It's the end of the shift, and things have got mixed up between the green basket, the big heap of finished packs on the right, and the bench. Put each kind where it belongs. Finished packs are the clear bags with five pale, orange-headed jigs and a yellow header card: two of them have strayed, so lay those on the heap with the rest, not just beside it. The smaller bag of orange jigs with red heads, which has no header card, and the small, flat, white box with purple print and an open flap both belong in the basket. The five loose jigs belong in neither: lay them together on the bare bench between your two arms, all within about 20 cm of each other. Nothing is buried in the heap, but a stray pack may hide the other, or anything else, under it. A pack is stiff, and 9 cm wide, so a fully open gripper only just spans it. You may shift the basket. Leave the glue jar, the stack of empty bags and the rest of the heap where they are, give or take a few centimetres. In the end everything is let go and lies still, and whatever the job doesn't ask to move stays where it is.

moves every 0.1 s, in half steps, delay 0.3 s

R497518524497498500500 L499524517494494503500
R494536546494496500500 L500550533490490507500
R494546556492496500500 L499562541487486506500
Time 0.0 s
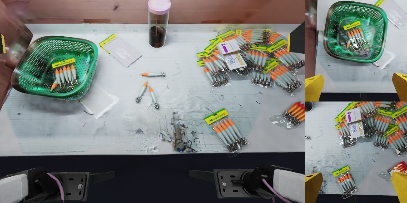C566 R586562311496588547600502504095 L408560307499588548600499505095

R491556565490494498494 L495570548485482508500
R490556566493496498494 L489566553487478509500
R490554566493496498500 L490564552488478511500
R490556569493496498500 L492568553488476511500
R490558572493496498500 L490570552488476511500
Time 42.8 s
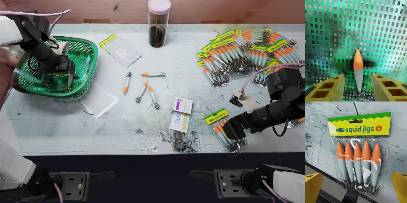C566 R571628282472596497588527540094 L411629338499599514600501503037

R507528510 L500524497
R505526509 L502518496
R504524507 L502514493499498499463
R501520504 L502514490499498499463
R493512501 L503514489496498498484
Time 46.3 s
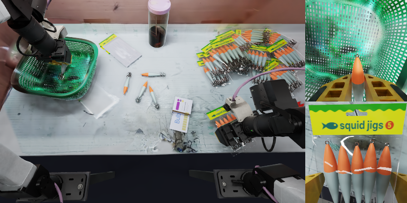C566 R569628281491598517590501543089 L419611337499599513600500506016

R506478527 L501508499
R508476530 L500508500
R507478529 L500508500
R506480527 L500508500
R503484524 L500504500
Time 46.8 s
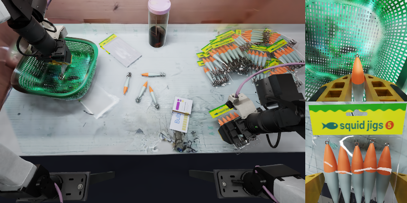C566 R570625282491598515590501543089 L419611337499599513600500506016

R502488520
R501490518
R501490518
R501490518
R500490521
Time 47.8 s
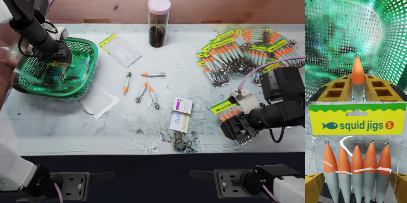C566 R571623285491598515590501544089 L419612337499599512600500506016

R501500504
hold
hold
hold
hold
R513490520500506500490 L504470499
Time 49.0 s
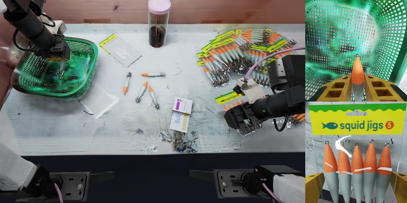C566 R574620292493598518592500538089 L420607338499599513600500506016

R540470553497518503490 L579488507
R540474553497518503490 L579494507503500500490
R537476553497520503490 L582500507
R538480554494520503490 L577512508501500501490
R540484556494522503490 L576520509
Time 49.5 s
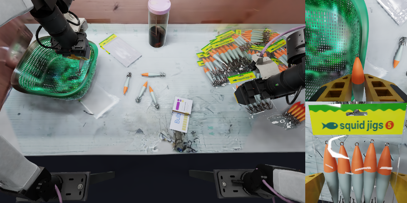C566 R584612308496598521597498526089 L440604337501599514600499499016

R541488557494524503490 L560542510
R543492556494526503490 L546558512504498502490
R543498556494526503490 L525576515504496502490
R544502557496526504490 L509592513
R544506557496526504490 L502598514
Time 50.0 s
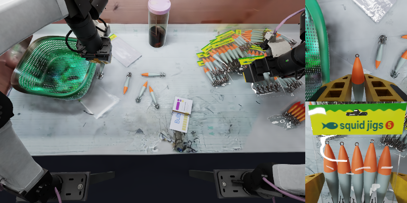C566 R593607323498597522599499514089 L457608336501599512600500496016

R545506559496526504490 L502596517506498500490
R547508560494526503490 L502592520508498500490
R544508557494526503490 L502586523510498499490
R543510556494526503490 L502572523508498500490
R543510553493526504490 L502558520507498499490
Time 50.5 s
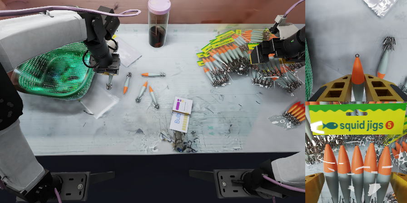C566 R602606338500597523600499501089 L459625335500599510600501496016

R543512553493526504490 L502534520507500499490
R546516553493526504490 L499518514506500500490
R536540540493524504490 L498510510504500502514
R528562528490520504490 L497510506501500501513
R515584505488516505490 L496510504501500501511
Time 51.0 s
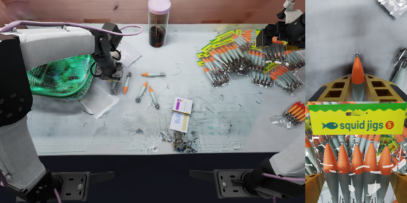C566 R612606354503597525599500488089 L459636336500599512600500496016

R508590500491510502490 L494510503
R507578496496508501490 L497480500
R506568497499506501490 L499448499
R507544502 L520428490
R507528502 L542410486506504500500
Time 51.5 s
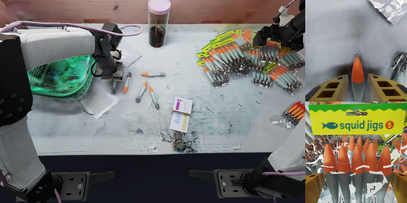C566 R615617359504598521598500480089 L460637337501599514600500497027

R506520500500506500514 L563422478510504499540
R504520496499506501506 L578434467511506498540
R502520493496504501506 L582446469514504495540
R502522490494504503500 L578456470514502495522
R502490487494504503500 L572460472514500495513
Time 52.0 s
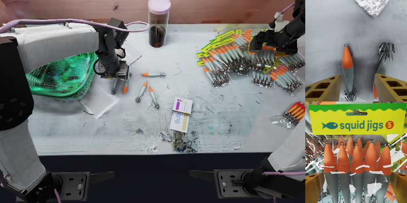C566 R616621360505597523598500479091 L465631334499599513600502494056

R502458487494504503500 L572464472514500495500
R501458489496504501500 L549464485513498496500
R511452471499510501500 L552464485514498495500
R518462443496518501500 L557464483514500495500
R529468419496528501489 L572464478516500494500
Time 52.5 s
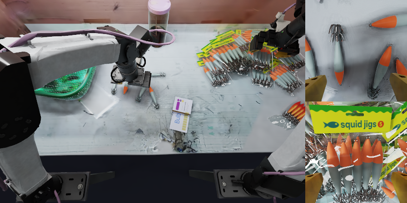C566 R616621359504598522597501478094 L480629327500599516599502488087

R537460413501532499489 L585464474516502494500
R538458420507534496494 L586464476515502492500
R539464427509534495500 L587466483515502492500
R539472432510534493500 L582476483513500494500
R540476434509532495500 L577486478511500498500
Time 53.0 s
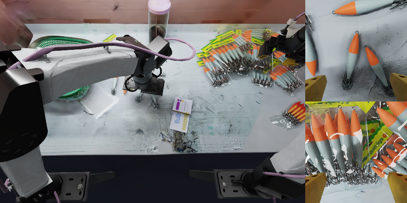C566 R620619348504599515594501466084 L492629320500598520599503485087

R541478433509532495500 L578490473510500499500
R541476433510534493500 L579488471510502499500
R539476432509532492500 L576486474509500498500
R539478432507532493500 L573486474509500498500
R541478433507532493500 L573488474510500499500
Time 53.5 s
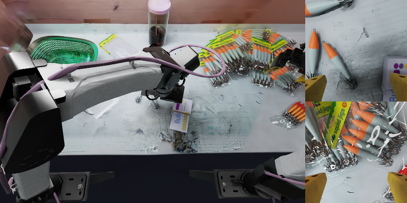C566 R628619331508599513584501446084 L509626314504596527598501480088

R542482430507532493500 L572490472510502499500
R539488427506534495500 L550510481507500499500
R536490432506532495500 L527524491
R526486457507522493500 L507524502
R521494467506518492500 L501514510504494502500
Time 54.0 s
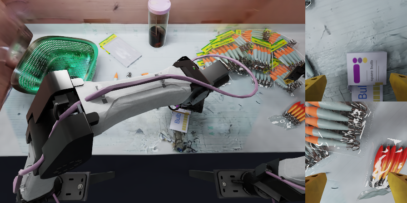C566 R636621314511599511568500427084 L527626306508594532597501475088

R518498475506516492500 L498504510
R517502474505516493500 L498500510
R518498478505516493500 L500498508
R516496488505510493500 L501498507
R511496498506506492500 L501498507
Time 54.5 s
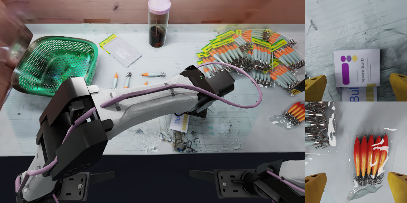C566 R640624304513599509557500418084 L529630304507594532597501475088

R507498502505502493500 L503496506
R506500500503502494500 L503494506
R506502500503502494500 L503492503
R506506500 L501494501
R504504499 L500496500
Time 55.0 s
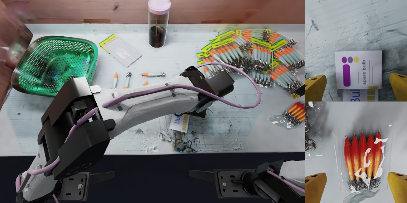C566 R642627301514599509552500414084 L529630305506594533597502476088

R504500499
R504498499
R503498497
R502496496
R502496496
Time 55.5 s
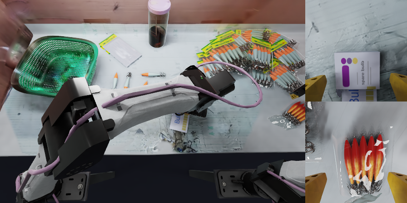C566 R642629302516598510551501414084 L530630305506594534597502476088

R500496497
R500496497
hold
hold
hold
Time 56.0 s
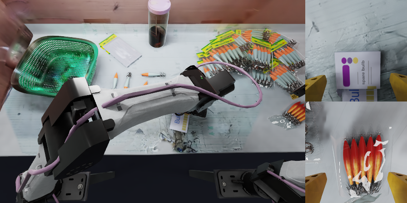C566 R642629301516598510551500414084 L529630305506594534597502476088

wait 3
R510510496 L501516507
R522522494501498499500 L501532513499498499500
R522534494 L501542513
R516544499 L498554507
R505548506501494501500 L499558499
R501546507501492501500 L496558493
R502540509501494501500 L499546493
R504536510501494501500 L499536493
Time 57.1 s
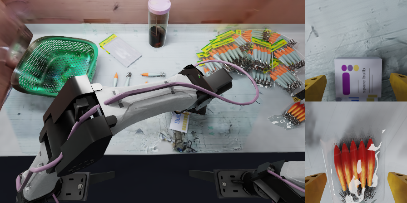C566 R645631299518598510549500413084 L530632307507593535597501478088

R504530510 L499530493496502501460
R500524508 L496528493496502501460
R498520507500494503500 L495528491496502504460
R498518507500494503500 L495528491496502504460
R497520506500494503500 L495528491496502504460
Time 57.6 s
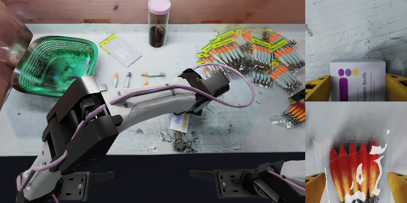C566 R646635299519598511550500413084 L530635307508593535597500478070

R496520504498494504500 L495528491496502504490
R496518504498496504460 L495528491496502504490
R497510503500498503460 L495528491496502504490
R498502504501498501460 L495528491496502504490
R500500503500498500460 L495528491496502504490
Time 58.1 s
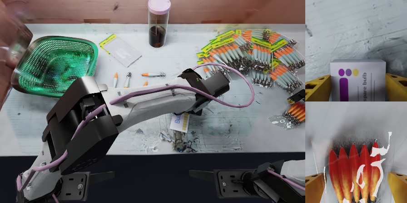C566 R646637300518598511551500414075 L530635308508593535597500478070

R500500503500498500460 L495528491496502504490
R501500501500500500460 L495526491496502504490
L492504491496502504490
L490480492496502504490
R499476501 L469452499496502504490
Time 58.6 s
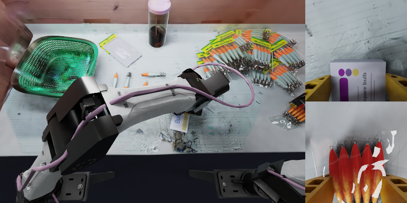C566 R645638300517598511552500414055 L530635308508593535597500478070

R499452501 L452426506
R486438502 L447420507
R480428502 L456418508
R472426501 L480426505502504493490
R473430503504502496490 L489438497502506493490
R476440503504504496490 L493448495500506494490
R484454501503504497490 L494452497502504496490
R487458501502504496490 L497450500503504494490
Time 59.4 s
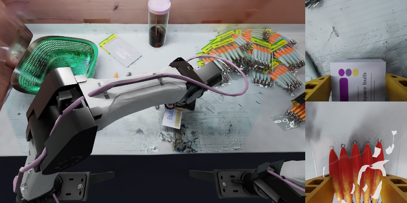C566 R643632300516598510553500415054 L522629309504594533598503479070

R489458502503504494490 L500450500503502494490
R487454504505504493490 L500450500505502493490
R488452505506504492490 L503450500503502492490
R489454502505506493490 L503450500503502492490
R490462501503506494490 L503454500505502493490
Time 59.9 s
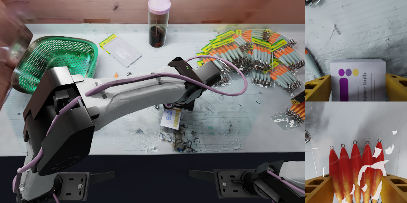C566 R639629299514599509553500415054 L521629309503595532597504478070

R493468498503506494490 L501470501
R497470500503506494490 L501490501
R500468500503504494490 L500504500
R500470500503504494490 L500508500
R500470500505504493490 L500508500
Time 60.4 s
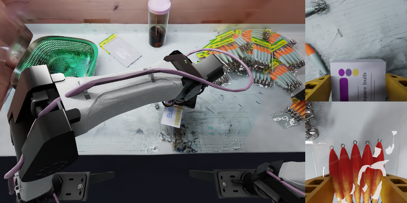C566 R637626300515598510553501415054 L521622309507594534597501477070

R503472503505504493490 L500508500
R503480503503502494490 L500508500
R503494500 L501508501
L501508501
L500508500
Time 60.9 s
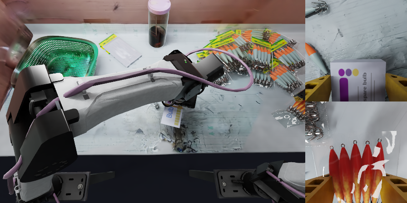C566 R637623300517598512552501415054 L521622309507594534597501477070

L501506501
L501506501
L501506501
L501506501
L500506500
L501506501
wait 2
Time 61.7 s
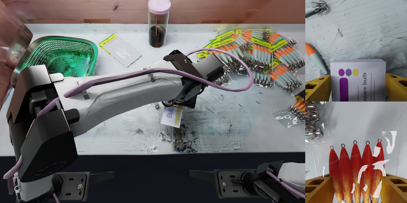C566 R637622299517598511552501414054 L521622309507594533597501477070

hold
L501496501
hold
R477490499500496500490
R455480498500492500490
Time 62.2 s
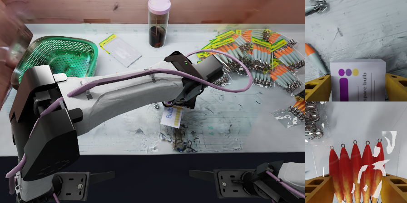C566 R637622299517598511552501414054 L521623309506594533597501477070

R427478497500486500490 L474488510
R404480490499484501490 L450480519
R400488480497486503490 L427474523
R401500477494488505490 L418454526500498497490
R404506474493490504490 L424438526503500492490
R405510476494490503490 L431436522503502492490
R406510474494490503490 L427444518502504493490
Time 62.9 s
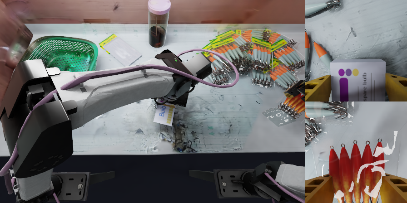C566 R625618302518597515560502420054 L514625311503595532597504478070

R409510474496492501490 L424452518500504494490
R411510476496492501490 L423458516500504494490
R411510476496492501490 L423456516500504494490
R412512475493492501490 L426454516500504494490
R416512473494494500490 L427454515500506494490
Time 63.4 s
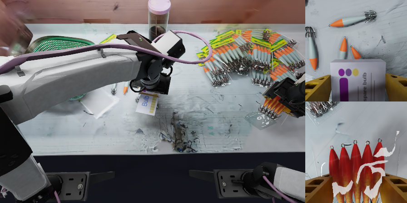C566 R605618301515597517570502429054 L497617319503594533598503481070

R418512472494494500490 L424456512502506496490
R418512469494496500490 L420460510500506497490
R421512472494496500490 L422462509500506497490
R421512472494496500490 L422464509499506496490
R423514472494496497490 L420468508497506497490
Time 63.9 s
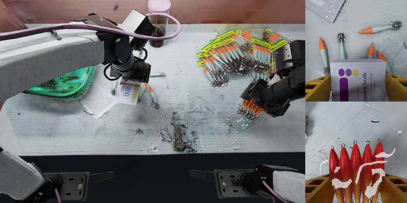C566 R586619301512597519578502438054 L480611326504594534599502483070

R426514472494496497490 L422470506497506497490
R428516474493496495490 L423474508497506497490
R429516475493496495490 L423476508499506496490
R429512481493496495490 L426478508499508496490
R427506488496496496490 L426478508502508496490
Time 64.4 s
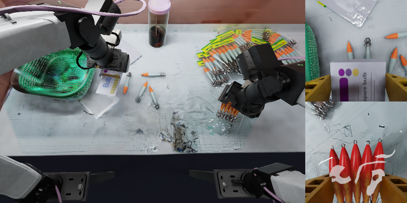C566 R567619299509597521585504447054 L463607332503594533599502485070

R427504491499496496490 L427480509502508496490
R427506488499494496490 L429480511503508494490
R428508487499494496490 L429480514503508494490
R428508490499494496490 L431480517503508494490
R428508492499494496490 L434480520503508494490
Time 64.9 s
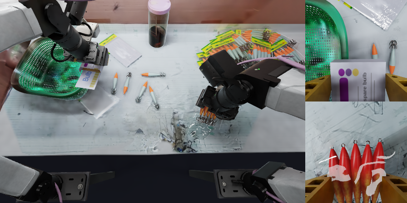C566 R549621297507598519590503456054 L445606337502595532599503487070

R427508494499492496490 L434480525503508494490
R427508494500492494490 L434488528503508494490
R428508492499490493490 L434498525500508494490
R430508491499490493490 L438510521499508496490
R431508490499490493490 L444516521499508496490
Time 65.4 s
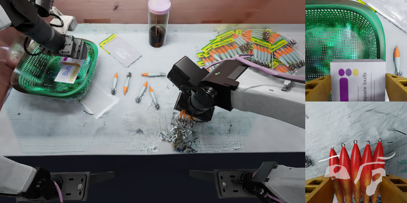C566 R533621296504598519593503464054 L429604341502594533599502488070

R433510488499490493490 L458538519500506494490
R433510488498490491490 L468556518502506493490
R435512488498490491490 L475568520503506494490
R435512488499490490490 L484582515503506494490
R436512486498488489490 L488590514503506494490
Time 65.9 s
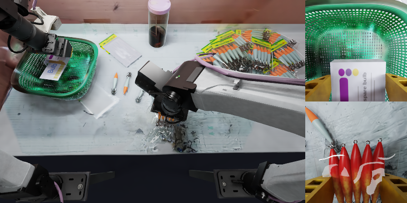C566 R512622296501598521597505474054 L412608346501595532599502489070

R437512487498488489490 L490588512505504493490
R438514489498488489490 L497586514506504495490
R441516486498488489490 L502582514507504496490
R441518486496486487490 L508568512507504496490
R440520484496486487490 L509554510507504496490
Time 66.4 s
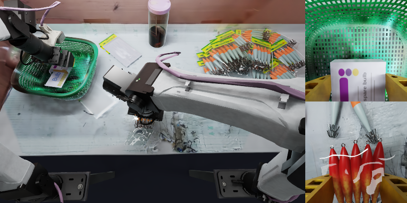C566 R493622295498598521599506484054 L407624347502595530599502488070

R441526486498484486490 L511530509507502496490
R451530485498484486490 L511518506506502495490
R474530486498488486490 L511518498500502494490
R498540489496492484490 L513518494497502494520
R515546492498494486490 L512518492497502494520
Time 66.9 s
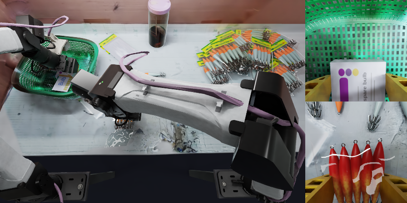C566 R477623295495598521599507491054 L406634349502594533599502488070

R516550494498496486490 L512518492497502494518
R516550494498496489490 L512514492497502494500
R516552494498496489490 L510504496
R517550492498496489490 L506498500
R517548492498496489490 L504496502
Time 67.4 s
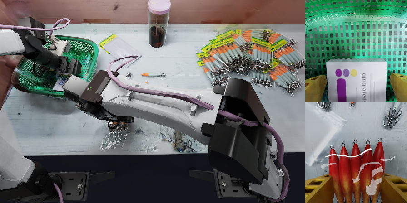C566 R471627294496598521600505495054 L406636349503594533599501487088

R517548492499496490490
R517548492498496489490
R517544492498496489490
R517536492499496490490
R517530492499498490490
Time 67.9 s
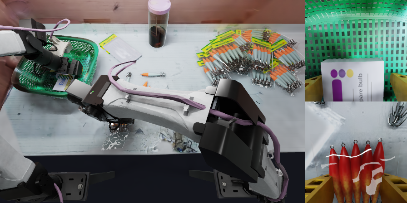C566 R471632294496598521600505496054 L407637348505594533599500487088

R520526492498498489490
R520524492499498490490
R519524491499498490490
R517522492499498490490
R512514495499498493490
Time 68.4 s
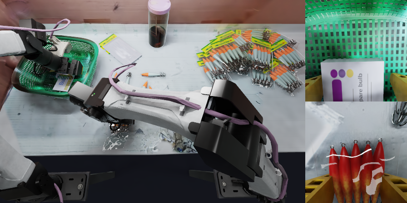C566 R471634294496598521600505496054 L407637348505594533599499487088

R507508496500498494490
R507502499
R506502497
R506502497
R504502499
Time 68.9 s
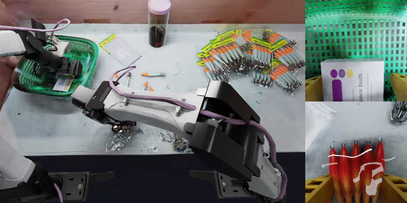C566 R473637293499598520600502497054 L407637348505594533599499487088

hold
hold
hold
hold
R500500500500500500530 L500468500
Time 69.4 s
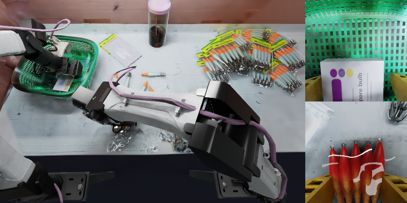C566 R473637293500598520600500497054 L407637348505594533599499487088

R500500500500500500530 L500438500
R500500500500500500526 L500436503
L508414500507500502495
L519408488504498502495
L527404476
L525420483
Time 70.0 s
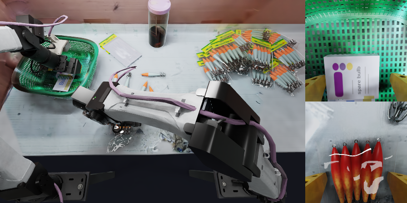C566 R473637293501598520600500497083 L407634347505595530599499487088

L529426476499496501500
L533432468497494503500
L540428458494494503500
R501470501 L547424454497494503500
R503440500 L549428453499492501500
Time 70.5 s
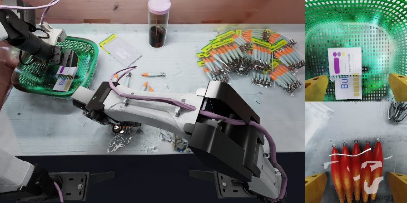C566 R473637293501598520600500497083 L412619345506594532599499486084

R501438501 L533448465499492501500
R517424506501498504500 L534464461497492503500
R539416508503496506500 L538476455494490503500
R541418509503496506500 L530480459497490503500
R553418514504496510512 L541486450497492503500
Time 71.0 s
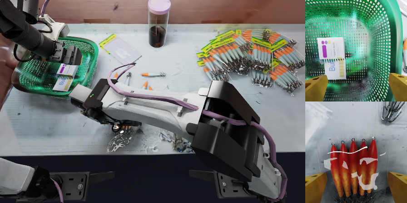C566 R474634292503598519600498497083 L422607337506595530599499486084

R563430521505496512512 L545492443494492503500
R580442519504494507506 L553496436494490503500
R575438523507492510500 L560498435494490503500
R567436526508492515500 L557498435497488503500
R565438524508490515500 L554500437496488504500
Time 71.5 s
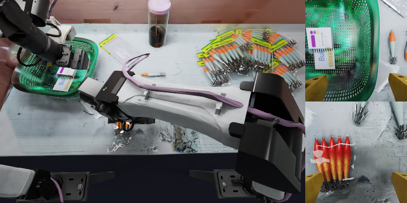C566 R486626292505598519600495501094 L432604329504596528599499488084

R568440524508490515500 L552506439496488504500
R568442522506490513500 L552512439496486504500
R570444520506490513500 L550518439496486504500
R568446519506490513500 L548524440496486504500
R570448517506490513500 L547528444497484503500
